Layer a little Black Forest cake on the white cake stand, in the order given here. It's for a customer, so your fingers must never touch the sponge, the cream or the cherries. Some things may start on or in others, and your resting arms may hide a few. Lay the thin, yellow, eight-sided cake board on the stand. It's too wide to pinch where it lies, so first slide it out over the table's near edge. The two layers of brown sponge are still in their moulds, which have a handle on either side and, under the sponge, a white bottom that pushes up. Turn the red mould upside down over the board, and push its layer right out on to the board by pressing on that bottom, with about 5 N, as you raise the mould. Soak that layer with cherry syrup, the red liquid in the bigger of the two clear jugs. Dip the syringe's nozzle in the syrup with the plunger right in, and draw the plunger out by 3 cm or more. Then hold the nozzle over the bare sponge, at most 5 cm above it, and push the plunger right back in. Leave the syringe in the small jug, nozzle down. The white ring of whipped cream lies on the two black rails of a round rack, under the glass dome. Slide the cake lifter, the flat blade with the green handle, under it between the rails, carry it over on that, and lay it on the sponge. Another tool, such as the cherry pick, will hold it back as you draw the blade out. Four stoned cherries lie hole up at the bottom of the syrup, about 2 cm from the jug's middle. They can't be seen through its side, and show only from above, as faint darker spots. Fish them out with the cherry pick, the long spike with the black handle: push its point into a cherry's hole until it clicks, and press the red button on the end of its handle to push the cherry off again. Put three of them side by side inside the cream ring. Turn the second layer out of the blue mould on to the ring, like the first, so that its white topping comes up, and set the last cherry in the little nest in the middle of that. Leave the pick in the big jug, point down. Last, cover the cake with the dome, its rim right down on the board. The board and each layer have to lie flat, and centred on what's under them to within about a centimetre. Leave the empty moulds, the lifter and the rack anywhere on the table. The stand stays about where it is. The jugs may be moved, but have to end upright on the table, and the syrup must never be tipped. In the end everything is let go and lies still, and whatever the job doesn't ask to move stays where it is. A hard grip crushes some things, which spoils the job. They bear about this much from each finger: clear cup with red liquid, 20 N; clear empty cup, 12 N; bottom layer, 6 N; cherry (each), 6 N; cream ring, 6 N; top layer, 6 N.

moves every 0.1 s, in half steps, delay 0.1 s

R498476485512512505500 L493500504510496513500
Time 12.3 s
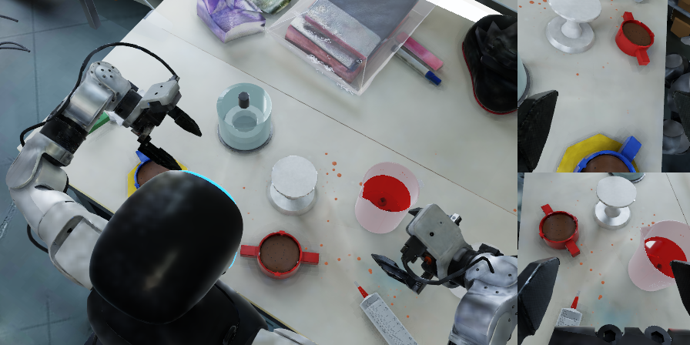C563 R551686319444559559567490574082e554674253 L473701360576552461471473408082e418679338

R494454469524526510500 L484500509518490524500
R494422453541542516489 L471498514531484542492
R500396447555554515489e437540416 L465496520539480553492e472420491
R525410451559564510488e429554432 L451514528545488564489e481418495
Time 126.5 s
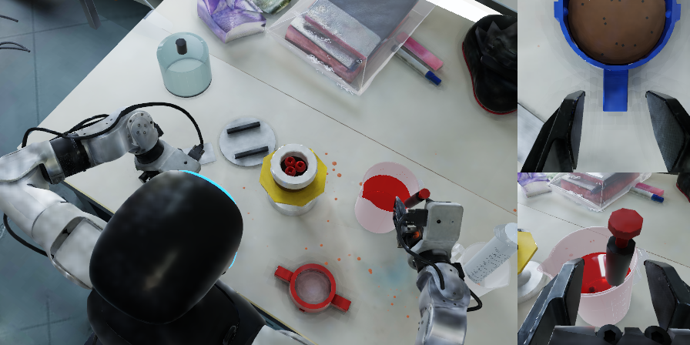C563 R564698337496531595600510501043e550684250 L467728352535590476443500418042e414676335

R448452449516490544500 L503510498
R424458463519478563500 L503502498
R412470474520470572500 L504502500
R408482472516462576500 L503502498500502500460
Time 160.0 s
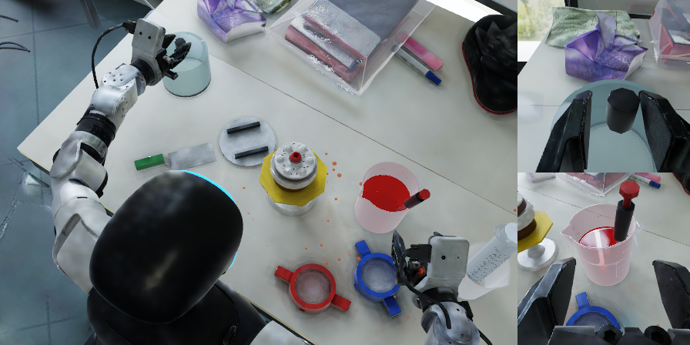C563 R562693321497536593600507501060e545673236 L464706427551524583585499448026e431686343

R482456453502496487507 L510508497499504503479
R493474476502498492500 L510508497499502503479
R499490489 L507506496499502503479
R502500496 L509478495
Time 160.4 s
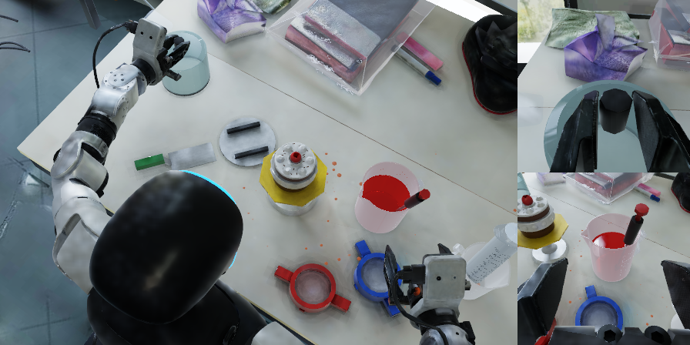C563 R558685314496533594600500504069e539671230 L465706427551524583585501447021e431685343

R502504496 L508450493498506501490
R504504495 L520412470499524498490
R504504495 L533380453503540494490
R502504496 L551372432505552493490
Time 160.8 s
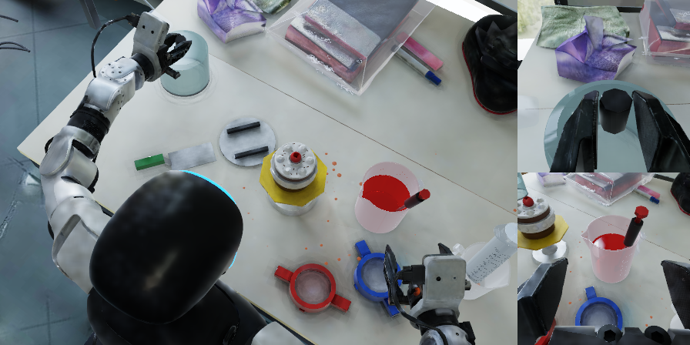C563 R558685314496533594600500504069e539671229 L467700424557529577580502440021e428682343

R503504498 L558374424504554491490
L564382418504546491490
L568390413504540491490
L578406406504532491490
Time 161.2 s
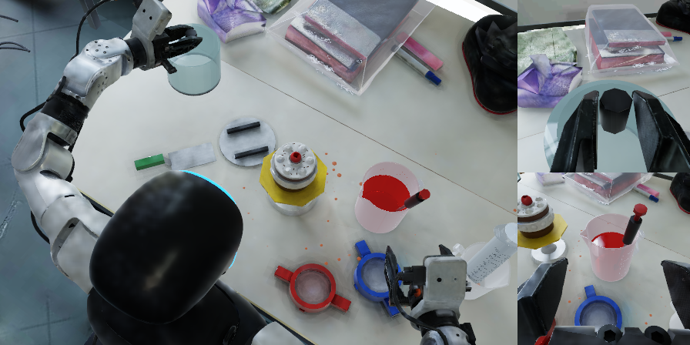C563 R559685313497533594600500503069e538671229 L476683410577530557559501419021e422673342

L581412404506524490490
L584420400506518490490
L583424398505514493490
L583428398505514493490
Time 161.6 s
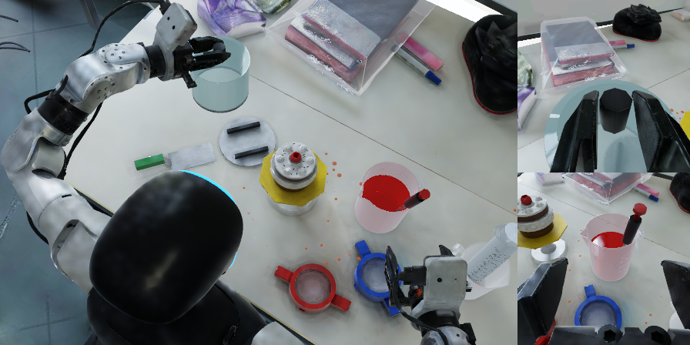C563 R559685313497533594600500503069e538671229 L491673393585530544546500411021e421670342

L582432401504514491490e538500527
L585458399501522493490e550512531
L585474399499526494490
L580494406500530496490
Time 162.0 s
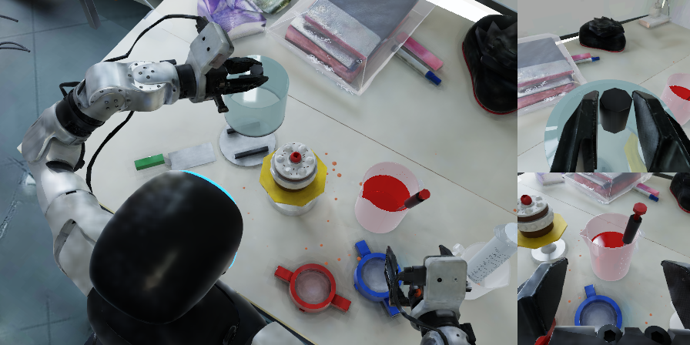C563 R559685313497533594600500503069e538671229 L508665373591527532533502406021e428671347

L580508409498534497490
L561510433498528497490
L547502453500520496490
L523492484502506495490
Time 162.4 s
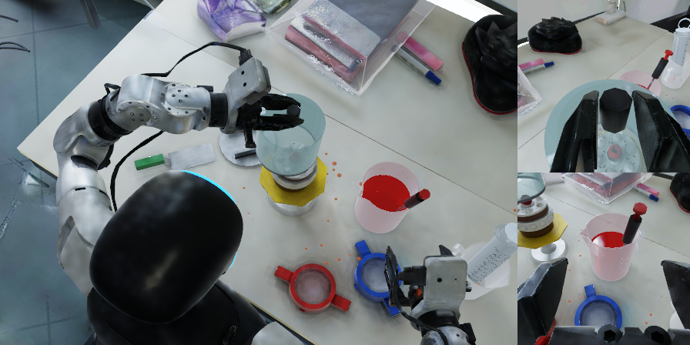C563 R559685313497533594600500503069e538671229 L520669358595529514514500401021e436673350

L512484498502502492490
L504480507501498490490
L502478508501498490490
L501478506500498491490
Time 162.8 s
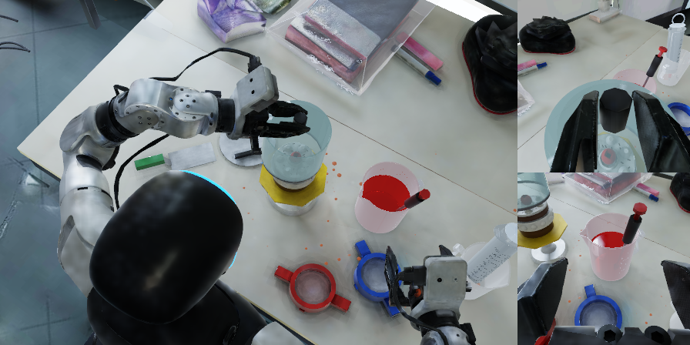C563 R559685313497533594600500503069e538671229 L521670357595529512512501401021e438674350

L502478508500498491490
L501480506500498491490
L502486503499498494490
L501492502
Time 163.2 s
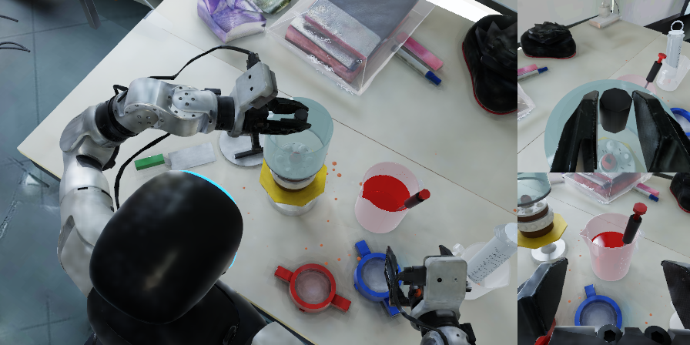C563 R559685313497533594600500503069e538671229 L521667357596526513513500401021e438674350

hold
hold
hold
hold
L499516498
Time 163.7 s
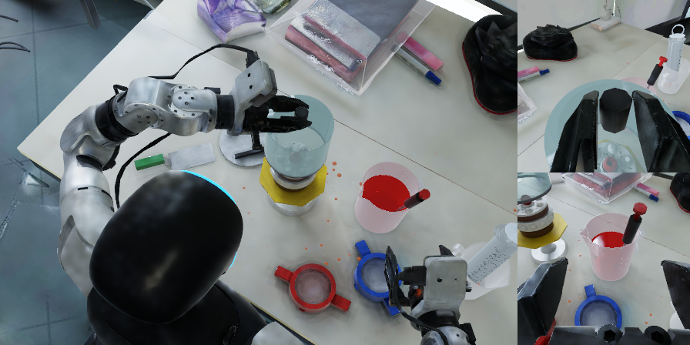C563 R559685313497533594600500503069e538671229 L521667358596526513514500401021e438674350

L498530497501500497490
L498546497
L500548500
L500552500
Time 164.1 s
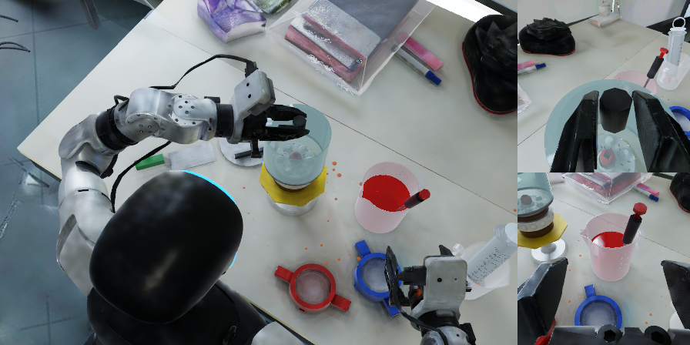C563 R559685313497533594600500503069e538671229 L521673357596525513514499401021e436678348

L502558499
L502548499
L502536496
L502528496
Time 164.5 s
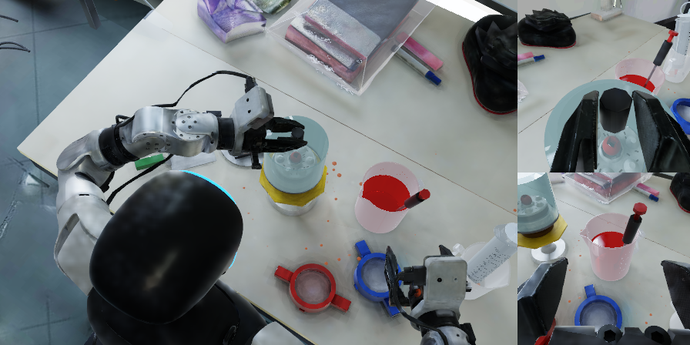C563 R559685313497533594600500503069e538671229 L521682358596525514514499401021e434684345

L502528495
L502524495
L500520496
L500512496
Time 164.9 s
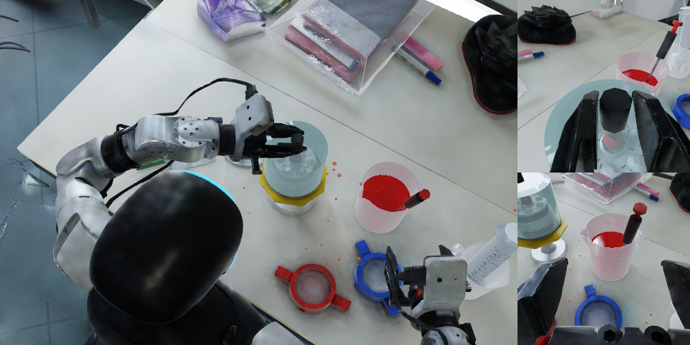C563 R559685313497533594600500503069e538671229 L521686358596524514514499401021e433686344

L500508496
L502504495
L500506496
L500506496
L500504496
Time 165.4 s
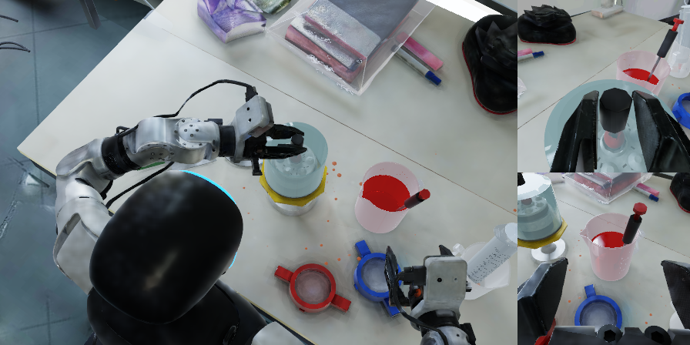C563 R559685313497533594600500503069e538671229 L521686358596524514514500401021e433687344

L500502496500502500525
L500502496500502500525
L501504497501502502520
L498510501
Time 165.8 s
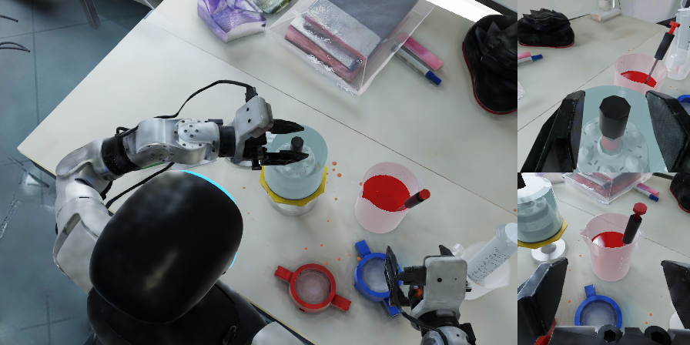C563 R559685313497533594600500503069e538671229 L521686357597522513514500401045e433687343

L497508499
L498506501
L498504501
L481492499
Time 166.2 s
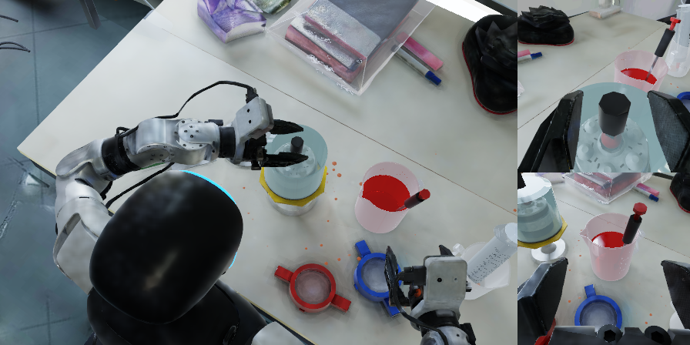C563 R559685313497533594600500503069e538671229 L521686357596524513513500401045e432687343

L461480497
L433458487499500498508
L416444481498502497508
L412440479498504497516
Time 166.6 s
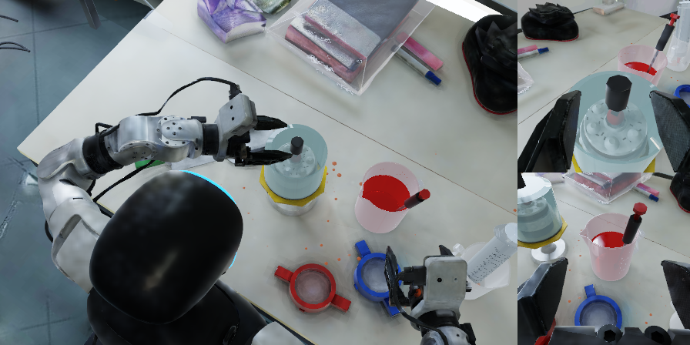C563 R559685313497533594600500503069e538671229 L510684357595527515515501401052e424682340

L422432480499504494513
L441440485501502493512
L460448490502502492507
L479466496502502492500
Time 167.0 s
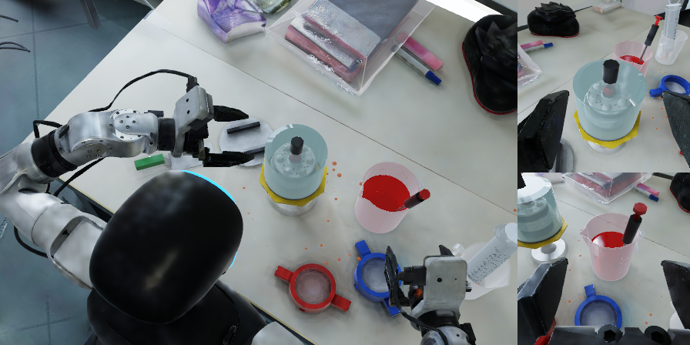C563 R559685313497534594600500503069e538671229 L499677355595527514514500401067e413675334

L490480499
L497492499
hold
hold
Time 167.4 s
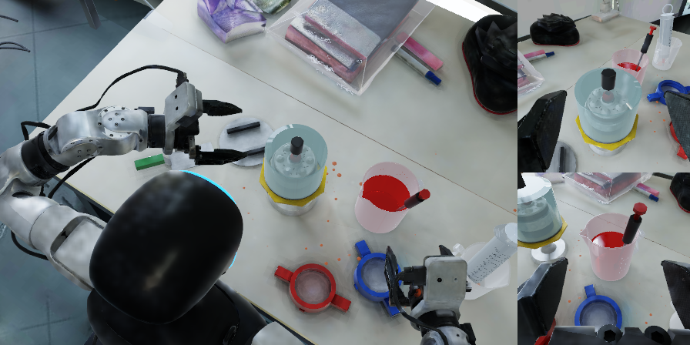C563 R559685313497533594600500503069e538671229 L497673354596524513513502401069e412674333

hold
hold
hold
hold
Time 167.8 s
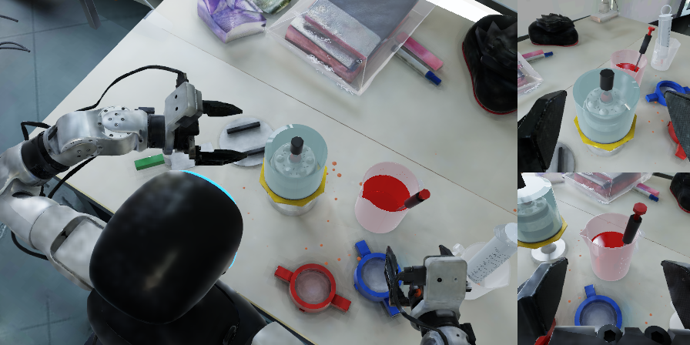C563 R559685313497533594600500503069e538671229 L497673354596524513513501401069e412674333

hold
hold
hold
hold
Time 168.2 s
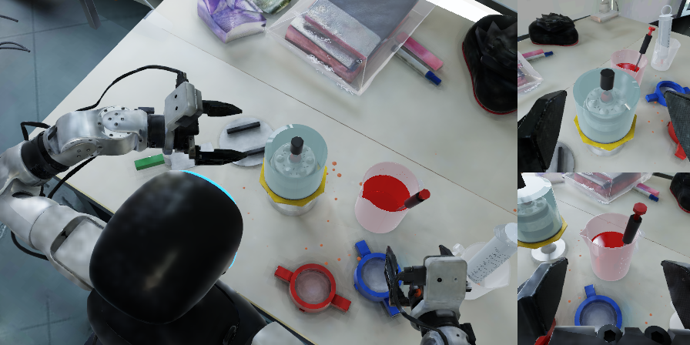C563 R559685313497533594600500503069e538671229 L497673354596524513513500401069e411674332

hold
hold
hold
hold
